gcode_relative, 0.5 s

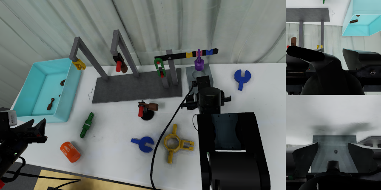R 546 -171 26, 79 18 -58, -22 98 0, 58. L 289 321 245, 88 13 -46, -15 99 0, 44. Camera 165 -189 705, 45 32 -84, 20 -95 -26

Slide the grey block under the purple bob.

T1 G91 G1 X-19.1 Y-5.5 Z6.7 A0.0 B0.0 C0.0 S58.9
T2 G91 G1 X6.3 Y-1.9 Z-12.7 A-0.3 B5.1 C-0.8 S51.9
